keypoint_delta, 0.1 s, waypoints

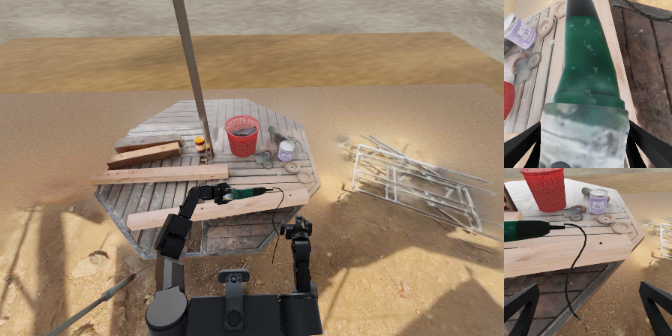R 202 979 485, -2 37 93, 100 1 2, 99. L -125 1050 686, 67 64 38, 7 45 -89, 70. Camera 1243, 0 77 64, 100 0 0

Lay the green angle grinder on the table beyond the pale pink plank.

R500500500505499501496500500 L530495544490476565492503486
